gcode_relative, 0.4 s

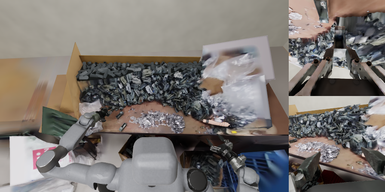R 293 -445 243, 88 38 -27, 39 -92 -2, 88. L 589 303 117, 67 -50 -55, 60 80 0, 25. Camera -104 38 1316, 57 0 -82, 0 -100 1

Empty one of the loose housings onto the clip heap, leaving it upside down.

T2 G91 G1 X2.1 Y33.2 Z-23.7 A0.5 B0.9 C0.4 S22.0
